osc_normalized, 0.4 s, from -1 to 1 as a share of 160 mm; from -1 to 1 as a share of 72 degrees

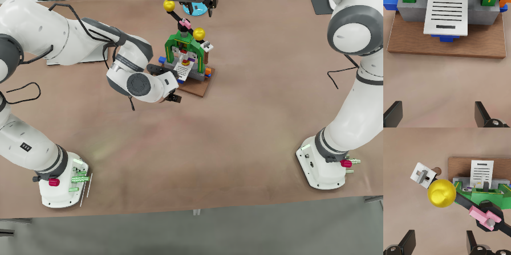R 423 -58 393, 6 -19 -98, 39 91 -15, 67. L 266 94 103, 42 -18 -89, -38 -92 0, 87. Camera -315 14 1057, 41 -2 -91, -6 -100 -1

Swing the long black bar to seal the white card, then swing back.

[0.107, 0.206, 0.013, 0.061, 0.077, 0.418, -0.50, 0.000, 0.000, 0.000, 0.000, 0.000, 0.000, -0.99]
